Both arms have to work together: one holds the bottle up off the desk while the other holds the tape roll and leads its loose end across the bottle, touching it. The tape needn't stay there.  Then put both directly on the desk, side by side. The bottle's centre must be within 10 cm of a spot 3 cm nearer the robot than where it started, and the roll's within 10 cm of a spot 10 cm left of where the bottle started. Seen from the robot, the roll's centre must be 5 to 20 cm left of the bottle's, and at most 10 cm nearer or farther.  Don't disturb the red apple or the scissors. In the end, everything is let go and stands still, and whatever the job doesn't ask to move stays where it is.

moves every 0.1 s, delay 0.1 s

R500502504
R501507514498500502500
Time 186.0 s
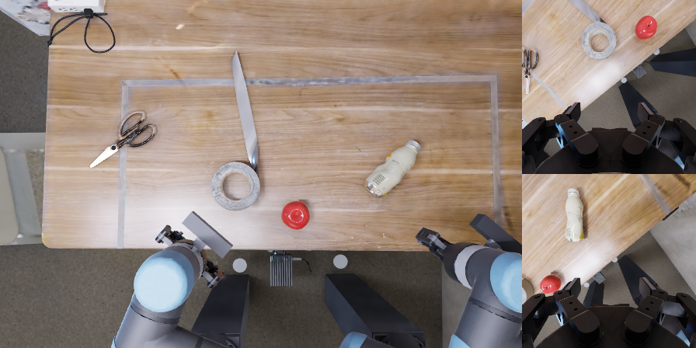C587 R589725223501600501576500435085 L465723225501600502575501434085

R502514528495500505500
R503524543493501507500
R503535553492501508500
R502547560490501509500
R500557561489501510500
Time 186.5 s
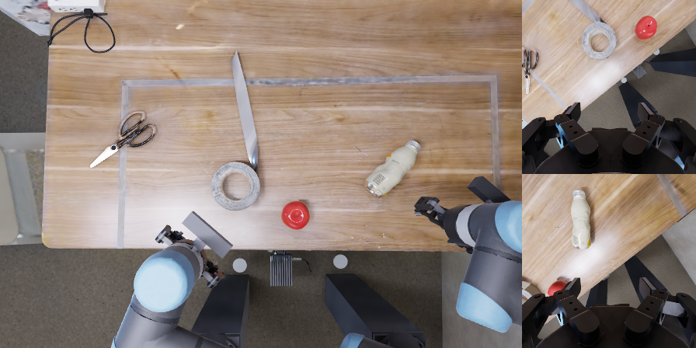C587 R591735239492599492575501434085 L465723225501600502575501434085

R497565560489502510500
R495570554489502510500
R493570547490502509500
R493565537491502507500
R493553526493502505500
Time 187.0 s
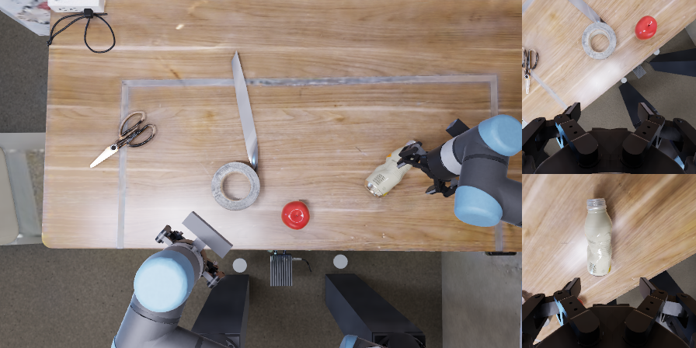C587 R590764264477594477573501432085 L465723225501600502575501434085

R495535515495501503500
R497516505497500502500
R499505501
hold
hold
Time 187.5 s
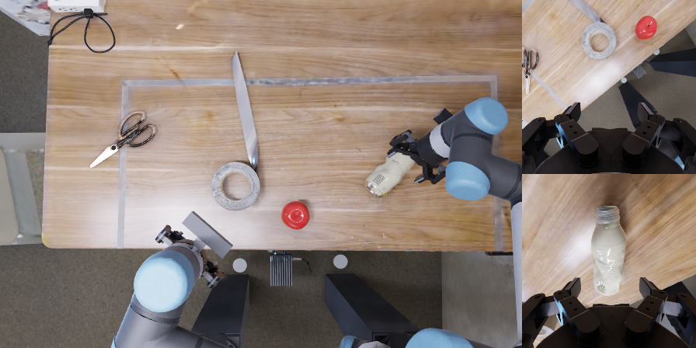C587 R588776270473592472573500431085 L465723225501600502575501434085

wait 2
L502503505
L506512518500503500500
L511527536500506500500
L514543552499508500500
L516559561499510501500
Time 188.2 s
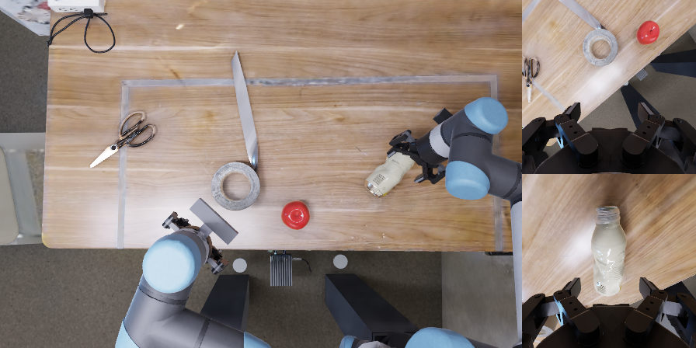C587 R588776270473592471573500431085 L468728233501600502572501431085

L515571564499511501500
L513581561499512501500
L508586555498511500500
L504585545498511500500
L501577533499510500500
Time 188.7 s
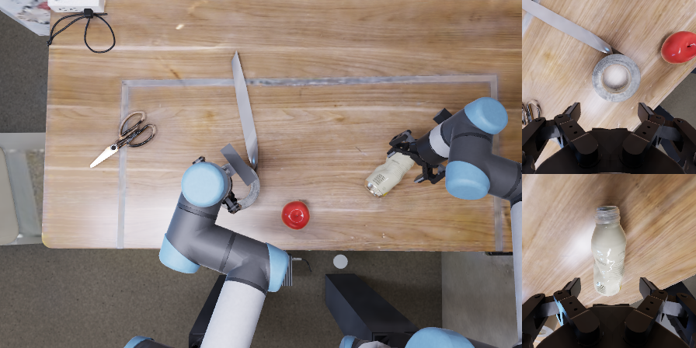C587 R588776270473592471573500431085 L474761261500600501559501419085

L499562522499508501500
L498541511499504501500
L498520504
L498506499
L498502498
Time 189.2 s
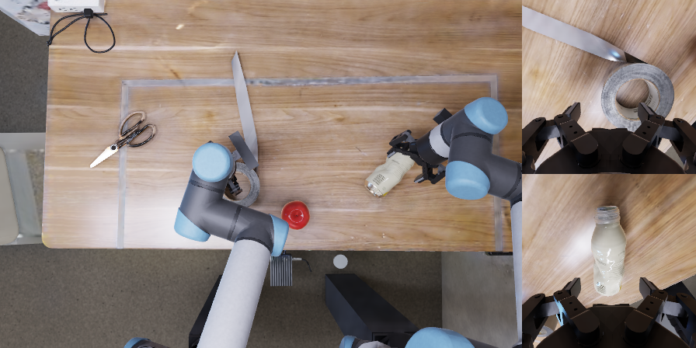C587 R588776270473592471573500431085 L475782269500600500552500414085

L498502498
L498501499
L498501499
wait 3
R499506500 L500505500500500500479
R499512500 L500510500500501500479
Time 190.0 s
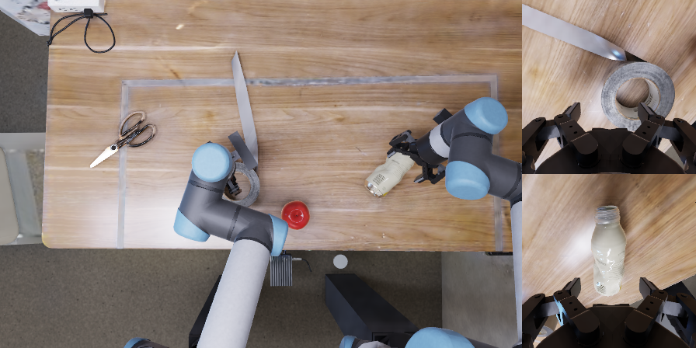C587 R588776270473592471573500431085 L474782269500600500552500415084

R499516501 L500513500500501500480
R499516501 L500513501
R499515501 L500512501
R499514501 L501511501
R500508501 L500507500
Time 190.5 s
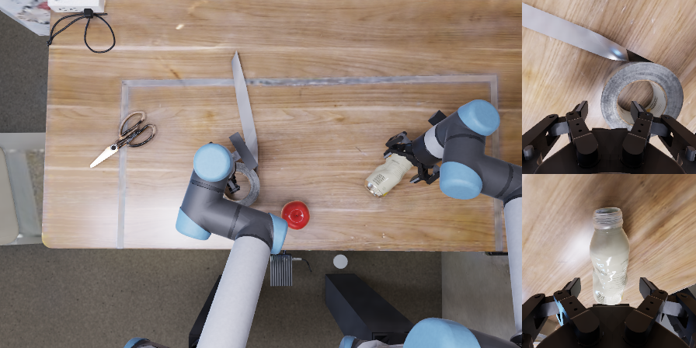C587 R588783270473592471573500431085 L474787269500600500551500414064

R500507501 L500506500
R500507501 L500507500
R500510501 L501508500
R500509501 L501508500
R500508500 L501507500
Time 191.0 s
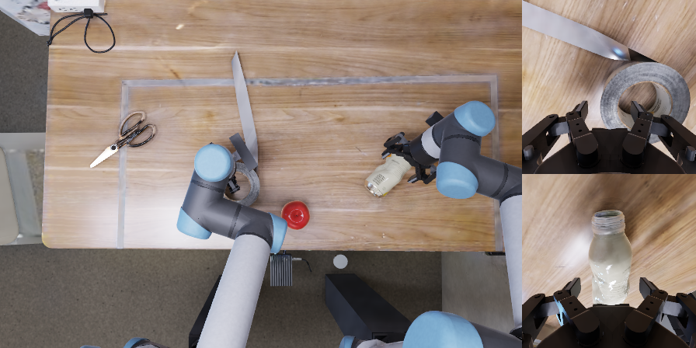C587 R588786270473592471573500431085 L474790269500600500551500414064

R500507500 L501507500
R500506500 L501506500
R500506501 L501505500
R500505501 L501504500
R500505501 L501504500
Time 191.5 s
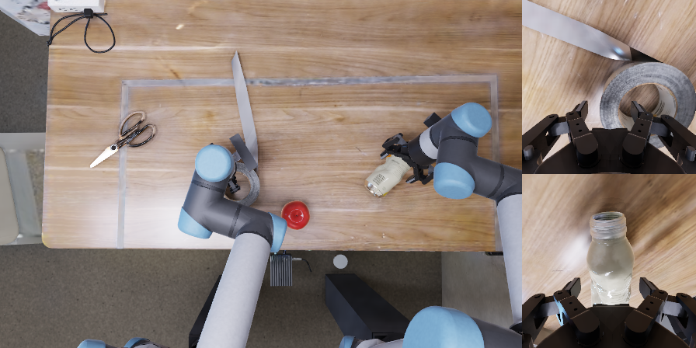C587 R588789270473592471573500431085 L474793269500600500551500414064

R500504501 L501504500
R500504501 L501504500
R500504501 L501503500
R500504500 L501503500
R500503500 L501503500
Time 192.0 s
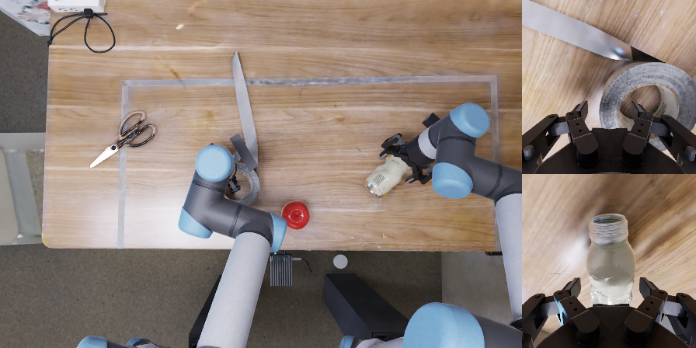C587 R588791270473592471573500431085 L474794269500600500551500414064

R500503500 L501503500
R501503501 L501503499
R501503501 L501503499
R500502501 L501503500
R500502501 L501503500
